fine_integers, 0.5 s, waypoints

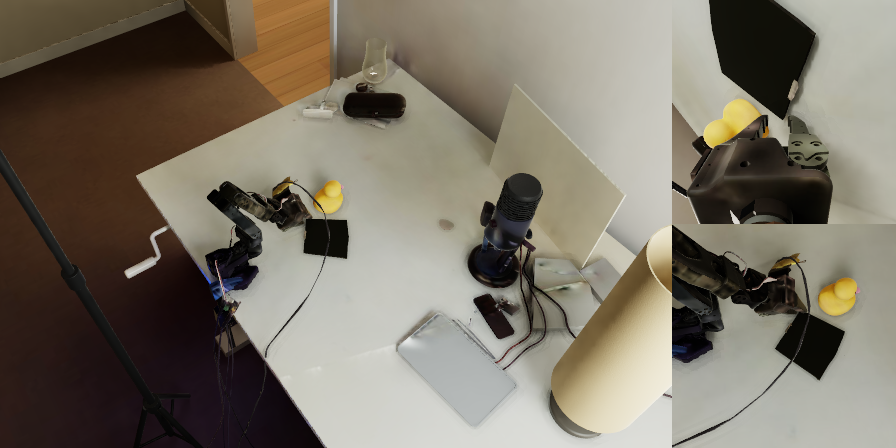R 177 39 14, 65 13 -75, -75 27 -60, 17. Camera -221 -714 1097, 33 51 -79, 84 -54 1
17657,3946,1429,-15339,19274,-4282,1667

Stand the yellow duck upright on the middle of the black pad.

16106,4358,3963,-16796,21367,-2699,1866
